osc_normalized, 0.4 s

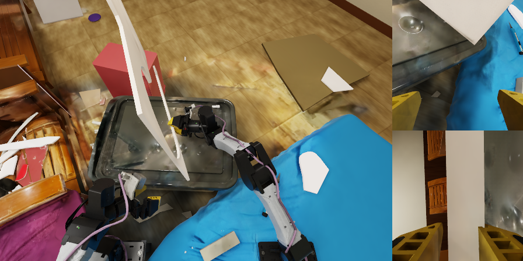R 499 127 88, 14 98 -16, -2 -16 -99, 33. L 186 178 148, 44 -66 -61, -53 -74 41, 82. Camera 49 7 878, 47 1 -88, 0 -100 -1

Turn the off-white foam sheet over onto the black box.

[0.017, -0.160, -0.066, -0.370, -0.117, -0.083, 0.74, -0.412, -0.469, -0.044, 0.372, -0.019, -0.678, -0.77]
